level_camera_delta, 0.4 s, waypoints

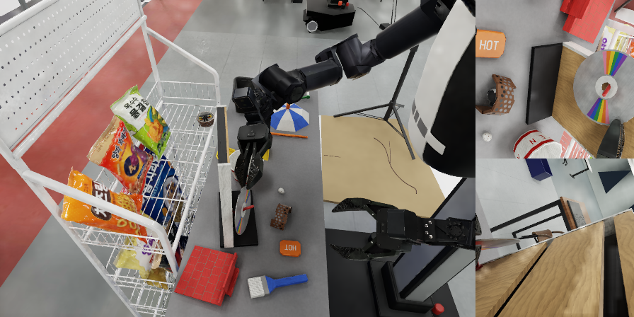R 16 564 463, -19 25 -95, -91 31 26, 10. L 213 615 374, -69 60 42, 15 -44 88, 78. Camera 763, -1 71 70, 100 1 0

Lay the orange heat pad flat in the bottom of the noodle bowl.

R508493550502503498506 L491543510474499496485
